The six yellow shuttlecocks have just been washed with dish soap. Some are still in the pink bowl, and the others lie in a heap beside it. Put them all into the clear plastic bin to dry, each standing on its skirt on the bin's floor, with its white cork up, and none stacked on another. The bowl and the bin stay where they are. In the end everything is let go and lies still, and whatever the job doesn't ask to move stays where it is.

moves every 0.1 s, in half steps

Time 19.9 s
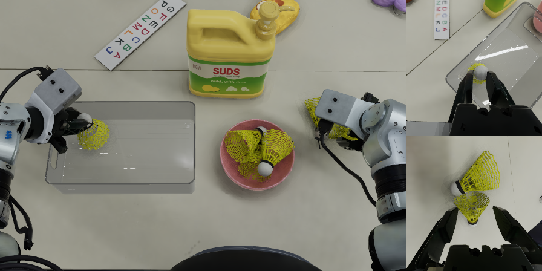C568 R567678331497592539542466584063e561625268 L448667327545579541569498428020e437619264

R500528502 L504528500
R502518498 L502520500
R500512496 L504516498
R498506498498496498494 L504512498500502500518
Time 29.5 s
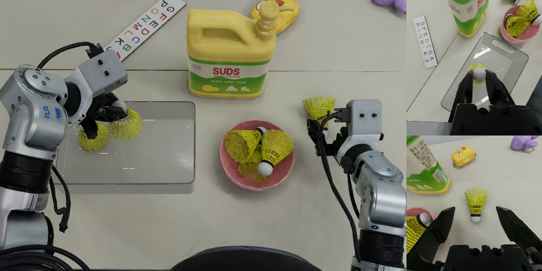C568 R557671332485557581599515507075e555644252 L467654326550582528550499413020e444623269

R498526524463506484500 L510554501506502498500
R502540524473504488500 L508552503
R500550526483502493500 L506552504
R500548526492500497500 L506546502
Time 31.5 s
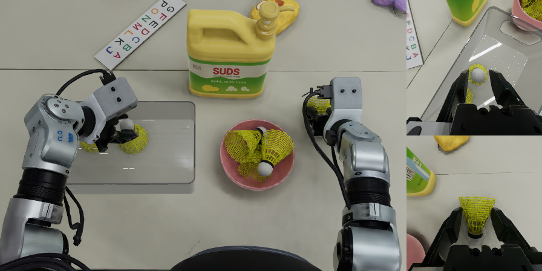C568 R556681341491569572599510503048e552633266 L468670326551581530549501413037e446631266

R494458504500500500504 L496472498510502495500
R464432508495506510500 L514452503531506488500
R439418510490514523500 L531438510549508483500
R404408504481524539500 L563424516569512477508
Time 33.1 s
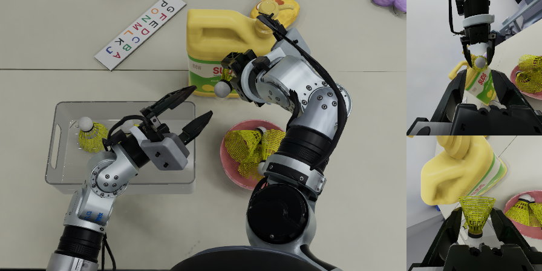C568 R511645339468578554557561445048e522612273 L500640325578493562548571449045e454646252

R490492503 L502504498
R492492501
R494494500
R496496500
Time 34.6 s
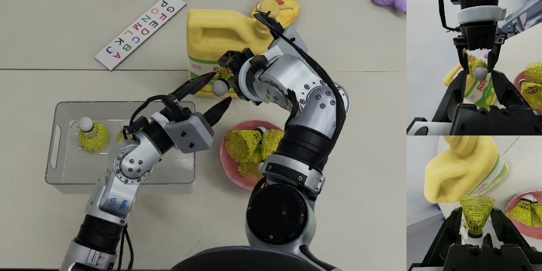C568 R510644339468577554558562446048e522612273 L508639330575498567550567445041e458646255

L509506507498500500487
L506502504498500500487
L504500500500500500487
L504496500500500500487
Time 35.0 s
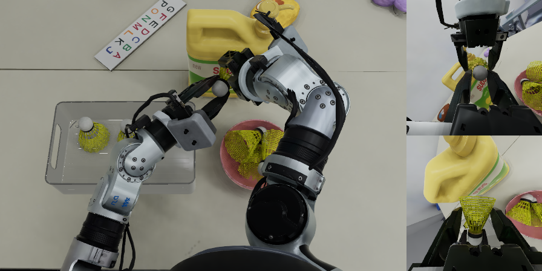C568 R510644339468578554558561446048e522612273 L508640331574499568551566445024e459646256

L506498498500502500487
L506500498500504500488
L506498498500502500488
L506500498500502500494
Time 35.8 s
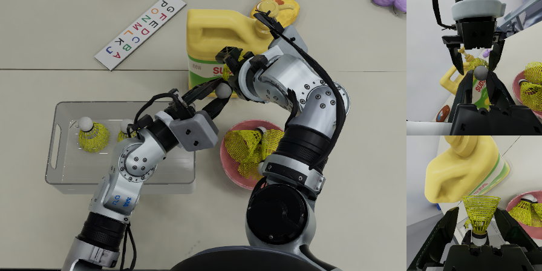C568 R510644339467577555558562447062e522613273 L509640331575500566550566444020e459646256

R507486489519476487500 L488498495
R513472483538452475500 L476504496
R517462479552434466500 L466510500
R528458474561426458500 L458516503490496505500
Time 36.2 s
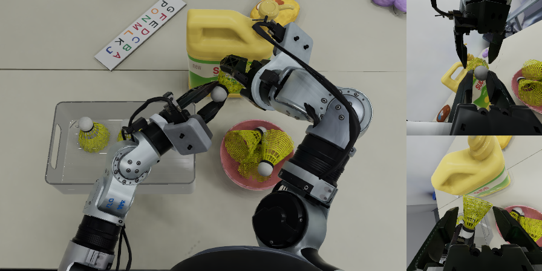C568 R515641336463570561577560479062e528619273 L507641329576500565548567443020e457646255

R520452471569420453500 L456514505484494507500
R503470458569418451494 L456514505475494512500
R496492446567420451494 L458512503467494516500
R498508444569426451487 L458514503461494519500
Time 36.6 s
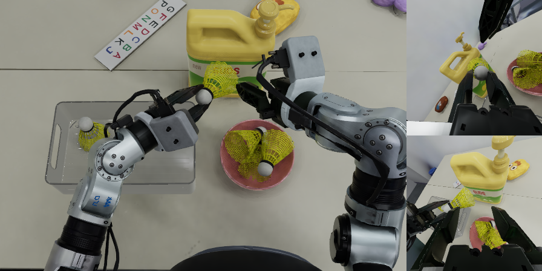C568 R519639329452558565588530537055e553629268 L501644329575517565543562434020e453644255

R500510446573430451487 L460514501461492519500
R501506450577436451487 L462512503461492519500
R503500452579438451491 L462512501461492519500
R509498455583444446495 L464512500461492521500
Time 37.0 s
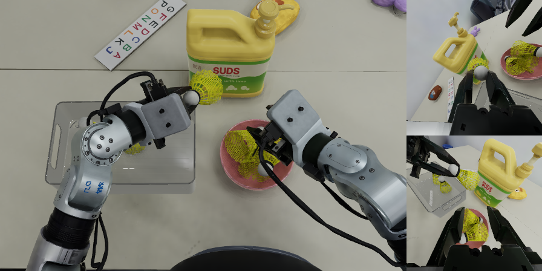C568 R521646318442550564566484573040e573629255 L496645329570539560538551422020e450640259

R511492461588448444500 L464516498459492521500
R507490461588452440500 L468516498459492521500
R509492461586456436500 L468516498459492519500
R513496461581464428500 L468516498459492521500
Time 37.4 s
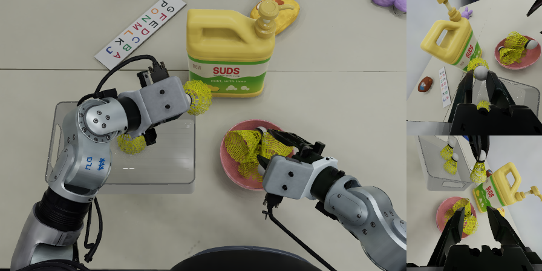C568 R523651309440544566528434569039e581625244 L492647328563560549533536413020e449634265

R515500461579470421500 L466516498459492521500
R514504463568476413500 L468514498459492521500
R516508465560484406500 L470516496459490521500
R518514471537492401500 L472514498459490523500
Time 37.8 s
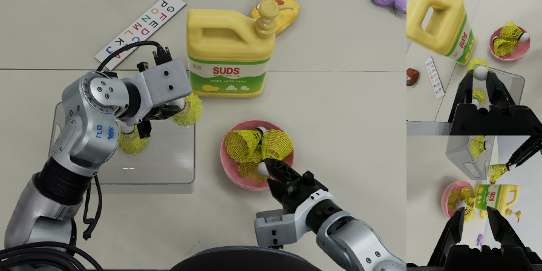C568 R525657301453552571474415545039e582623243 L490648326555577533530519407020e450626272

R519512479521498398500 L472512498459490523500
R514508495495502402500 L472510500461488523500
R516508505476506405500 L474508500461488523500
R521502511480510439500 L480506501475490516500
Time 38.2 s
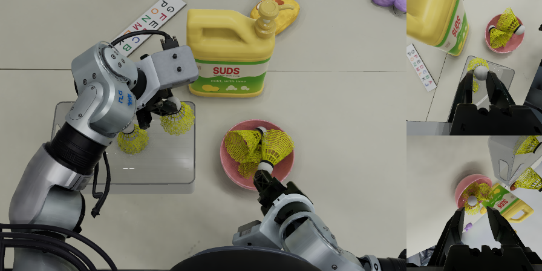C568 R526660298487575565429447547039e575625255 L488649326544588516531502405020e454618278

R518500505492508472500 L482506503487492509500
R516494505502508496500 L484504505496494502500
R503484512508504503500 L491496509
R501484514508504505500 L495492508
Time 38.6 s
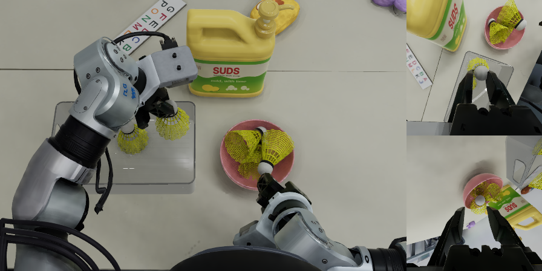C568 R528662297496579561426456551039e573625258 L487650325541590512532498405020e455616279

R499482514510502505500 L495490508504496500500
R499484512508502505500 L494492506
R499488508506502504500 L494494506
R500494504 L496496504
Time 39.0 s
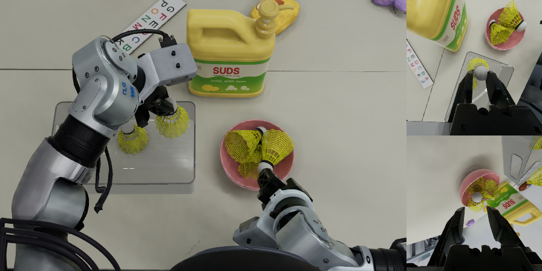C568 R528660299495576564427453550039e573626258 L487650326541590513533499405020e455616279

L496498502
hold
hold
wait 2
R495510512498496496500 L498524502
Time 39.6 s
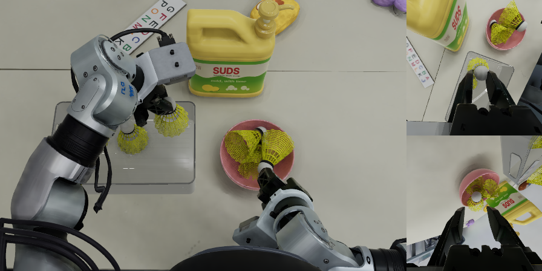C568 R528660299495576565428452550039e573626258 L486650326541590514533500406020e455616279

R492520527496492494500 L496548504
R492534535496494494500 L498570504
R496542536496496496500 L502576502
R496538532 L504570500
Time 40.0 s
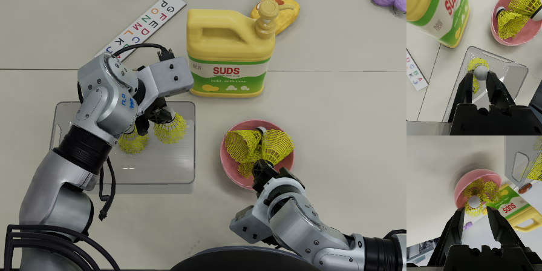C568 R526665305494577564425455548039e571626259 L485661327540590514534500406020e456621277

R500534526 L504564500
R497524520 L504550500
R499518514 L506540498
R499512508 L506526498
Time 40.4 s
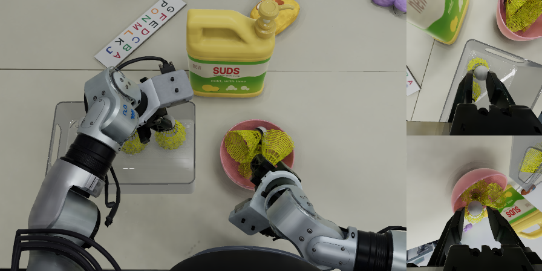C568 R526669308494577564425455548039e570627260 L485669327540590515534501406020e457625276

R498506504 L506518496
R498504502498500500494 L506512496498500498517
R498504500498500500494 L506508496498500498517
R498502500498500500487 L508506495498500498511
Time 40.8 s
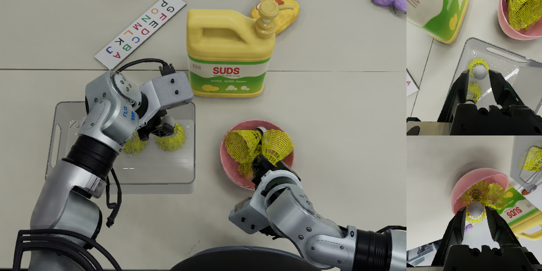C568 R526670308495577563425455548032e570627260 L484670327540590515534501406036e457625276

R498502500500500500487 L508506493
R500500500500500500487 L508504493
R500500502500500500487 L508504493
R500500500500500500488 L506502496
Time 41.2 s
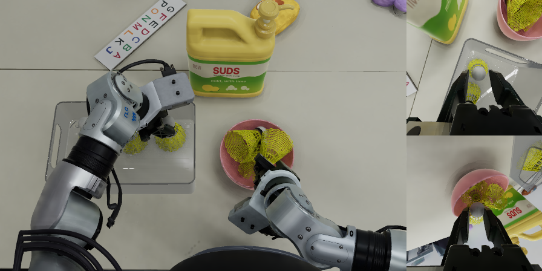C568 R526670308494577563425455549021e570627260 L485671327540590515534500406036e457625276

R500500500500500500488 L502502498
R500500500500500500494
R500500500500500500494
R496480500500500500494 L496486498
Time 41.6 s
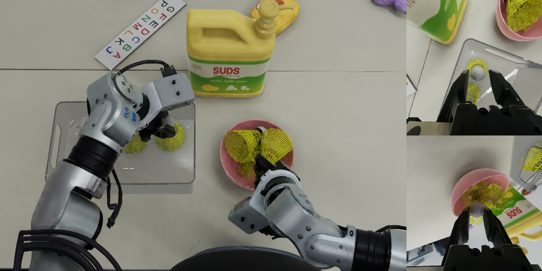C568 R526669309495577563425455549021e570627260 L485671327541590515534500406036e457625276

R492458503498500500504 L494468496
R490422501485508515500 L469446490
R492398499472518530500 L451434485
R479382483459528547500 L424438475
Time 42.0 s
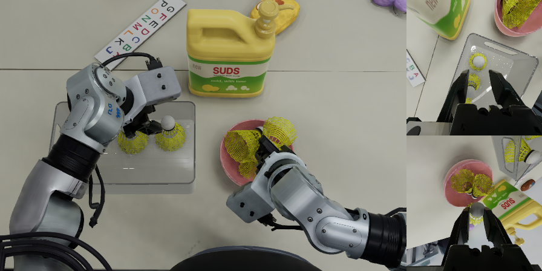C568 R525656309491582556433454558021e569621264 L478662325540591515534500406036e451622274

R464378470450532556500 L414448468e425464465
R424410475446536560500e453456551 L407456464e425462457
R389444483444536560500e422468557 L405462462
R371492495440540558500 L405472460498504496500
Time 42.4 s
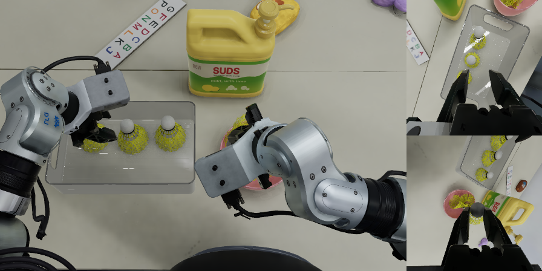C568 R508641305469589533461456581021e560615272 L461656318539591514535499406036e438617267

R372520505438542556500 L400468467
R383530520442544556500 L400470471
R394534531444544556500 L404476470
R422536529446544556500e443532490 L424480477e478470473
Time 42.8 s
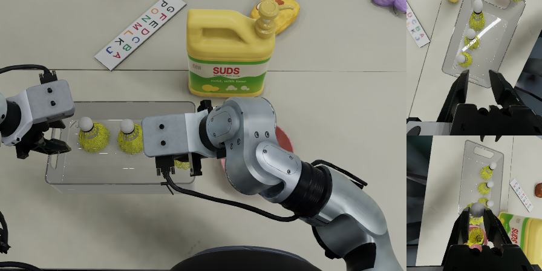C568 R486646307444582513495481598021e543621275 L444652312540591513533499406036e432613260

R444532528446542556500e461530487 L439484482e485472481
R473516516464526536500 L465492488
R486504507483510519500 L484498495
R496494504 L490498499
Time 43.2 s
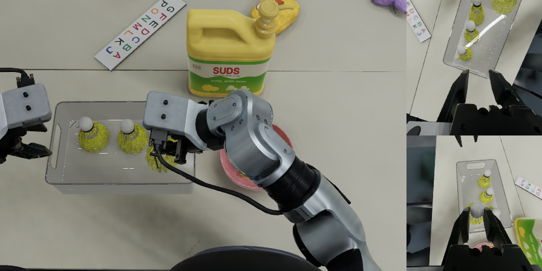C568 R481649310431572508512501599021e539625273 L439651310541590513532499405036e431610258

R496496498 L490498499
R496498498 L492496501
R496496496 L492496501
R496496498 L494496500
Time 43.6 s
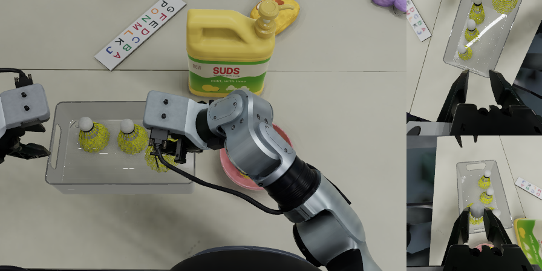C568 R481649310431572507511501599021e539625273 L438651310541590513533499406036e431610258

R498498498 L496496500
hold
hold
hold
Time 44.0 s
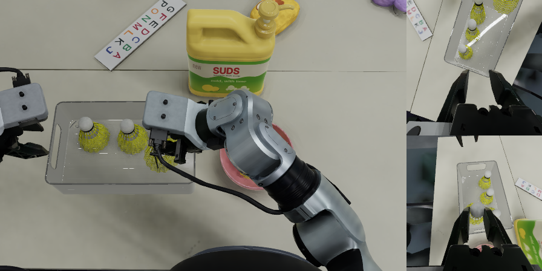C568 R481649310430571507511501599021e538625273 L438651310541590514533499406036e431609258

hold
R496522500496500498500
R494544500494500496500
R498568500494502496500
R502578500
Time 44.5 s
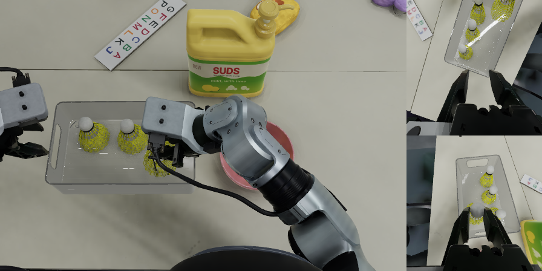C568 R480656310430572505511504599021e537627272 L438651310541590514533499406036e431609258

R502574500
R500564500
R502550502
R502542500
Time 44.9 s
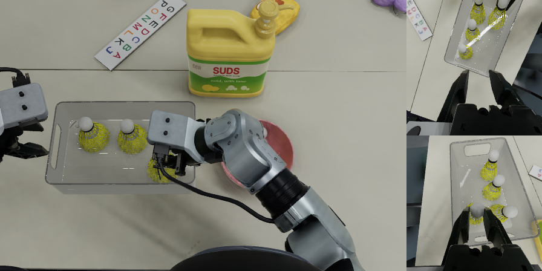C568 R480666310430572505512504599021e537630270 L438651310541590514534499406036e431609258

R502530500
R500522498
R502514498500498496517
R500510496500498496517
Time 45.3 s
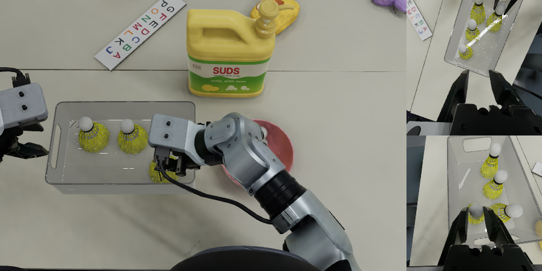C568 R480669310431572505512504599030e536630269 L438651310541590514534499406036e431609258

R502506498500500498511
R500504498
hold
R500504498
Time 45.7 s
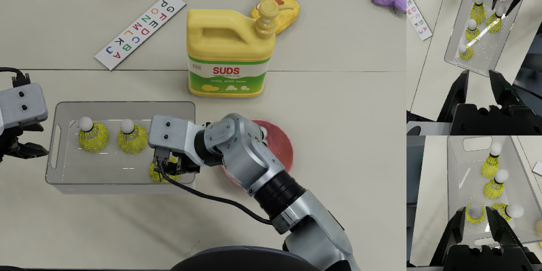C568 R480669310431572505512504599036e536630269 L438651310541590514534499406036e431609258

R502504498
R508488497505498486500
R514472497510498475500
R530444498521498450500
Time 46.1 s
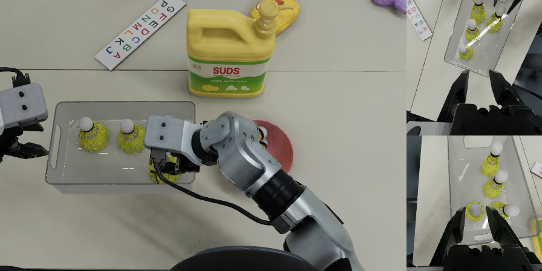C568 R481666310438578508510498599036e536628270 L438651310541590514534499406036e431609258

R542428495528498434500
R572432499533498424494
R600452503531502422494
R618480520531504420487
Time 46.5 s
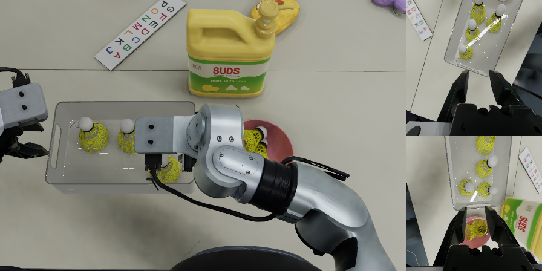C568 R494654310477594524501476597029e536617276 L438651310541590514534499406036e431609258

R614498528531502420489
R593512536533502420493
R573510539535502421500
R544506531525504448500e460478497
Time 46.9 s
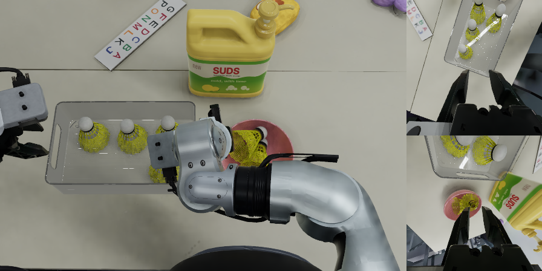C568 R506655314518589541483462591021e533610277 L438651310541590514534499406036e431609258

R536500524514508475500e484484499
R521498511504508496500
R511498507
R507494510
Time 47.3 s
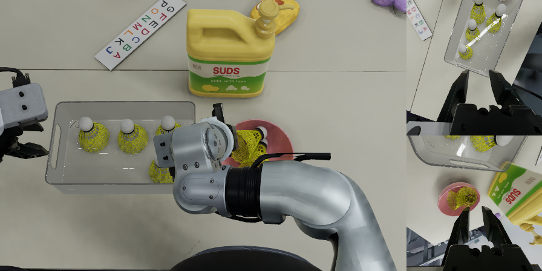C568 R509656316525587543482460590021e531608277 L438651310541590514534499406036e431609258

R505494510
R504494506
R502494504
R500496502
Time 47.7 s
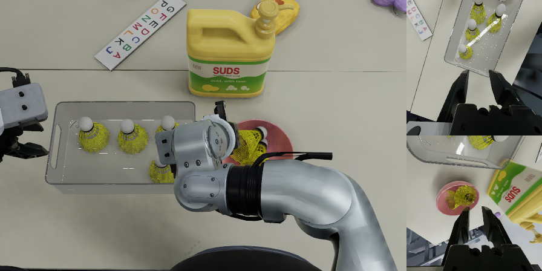C568 R510655316525586544483459590021e531609277 L438651310541590514534499406036e431609258

hold
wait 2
R503526514500506496500
R508550528497514492500
R516560535497512492500
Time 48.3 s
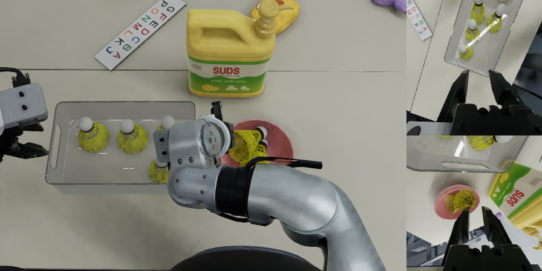C568 R509659318527586543485460590021e528611276 L438651310541590514534499406036e431609258

R526554534498508496500
R526544526
R513536517
R509526509 Le498486498
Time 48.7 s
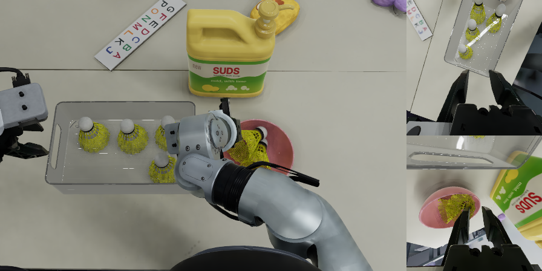C568 R513667323530586541488460591021e525616273 L438651310541590514534499406036e431609258

R504522506 Le498484498
R504514502500500498495
R502510500500500498495 L502508498
R502508498500498498489
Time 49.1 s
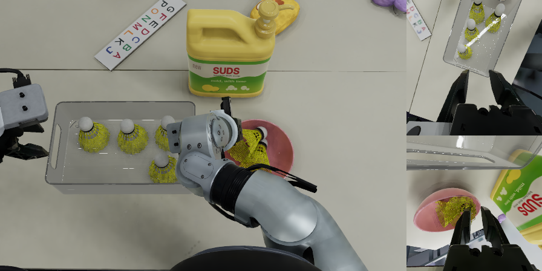C568 R513669324530586542488460591014e524618273 L438651310541590513533499406036e430608258

R502508498498498498491
R500506498498498498493
R500504496498498498495
R500504496500498498495
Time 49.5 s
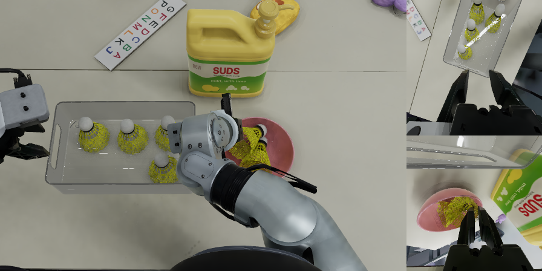C568 R513669324530586542488460591005e524618272 L438651310541590513533499406036e430608258

R500504496
R500504498
R500502500500500500504
R500488498 L510496499502500500509
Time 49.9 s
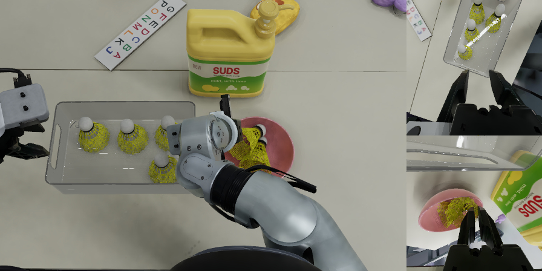C568 R513669324530586542487460591005e525617273 L438651310541590514533499406038e430607258

R500472500 L522496499502500500509
R500448500502492500500 L542494497500500498505
R496434500504482500500 L558492498
R492422499514456499500 L570490495497498490500
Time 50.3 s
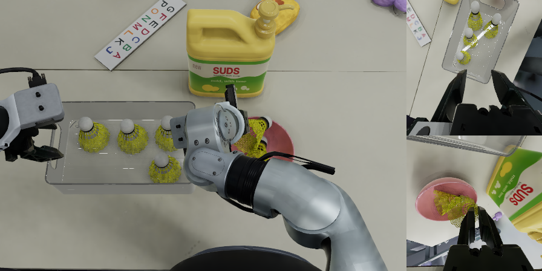C568 R515660325529585545482459589005e532612276 L445650310542590514533499406044e430607257

R484420495520434499500 L578486495497496484500
R495432478524422498500 L582484496496492464500e500498502
R491446458526414498500 L584484496495490448500e500506500
R484462439526410500500 L586484496490488439500
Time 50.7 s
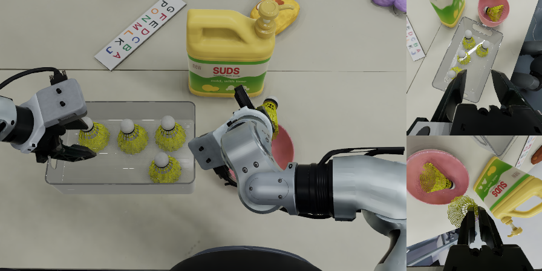C568 R519650322508577563447450568005e552605277 L459647309559580514536489407044e430607257

R481468433526410500500 L586484496486488437500
R475472432526410502500 L586478498484490435500
R475472433526410502500 L582478498480490437500
R474474436526410500500 L582476498478492437500
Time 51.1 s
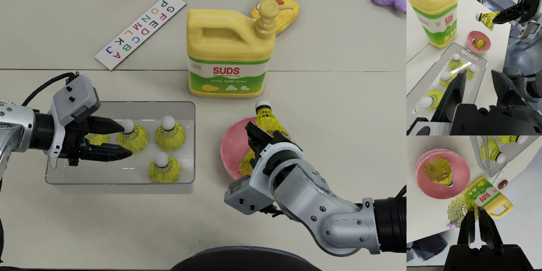C568 R519646312475567570422443527005e570600268 L473645309583554511534466412044e431613259

R472478436526410498500 L580478499474492440500
R468482438524408498500 L578478497472494440500
R474482444524412498500 L578478497470496440500
R477486451524412498500 L572478497470498442500
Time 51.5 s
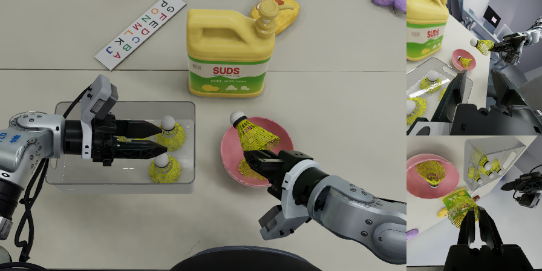C568 R516642303441557557422443476005e579595257 L487642308597523508520442421044e435620261

R483488459526414496500 L570478497468500442500
R488494471526416496500 L554482498466502444500
R495494480526418496500 L540484497466504444500
R499496492518448497500 L520490499477504463500
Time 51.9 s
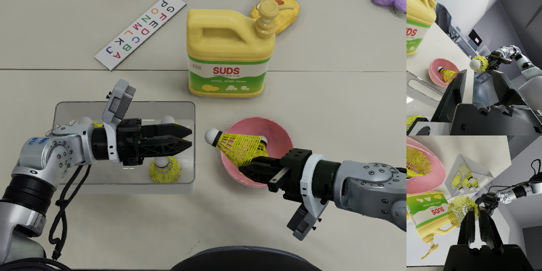C568 R513641298419551529444450434005e580593256 L496639308600492506498425434044e441627264

R502496498510476497500e500508504 L510494497489502483500
R500494500e504510498 L504496496498502494500
R496488504 L506496496
R495484508 L506498496
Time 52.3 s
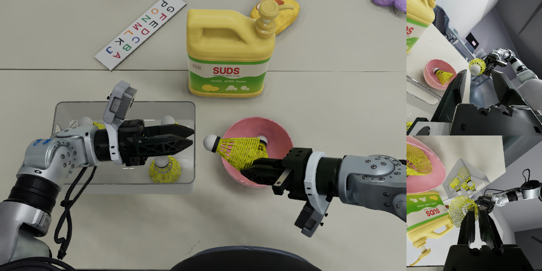C568 R514642297418552525448452430005e579594257 L496639308599488506495424436044e442628264

R496488506 L506498496
R498492504 L504498496
R498494502 L504498496
hold
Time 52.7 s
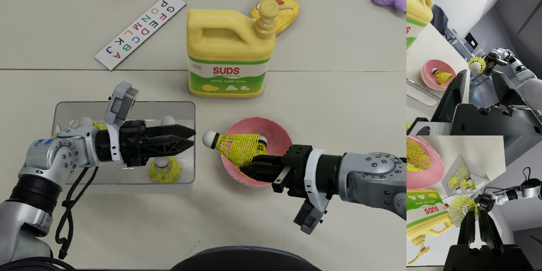C568 R513640298418551526448452429005e580594257 L497639308599487505494424436044e442629264

hold
hold
hold
L502510500481502491500
L504520500465504484500
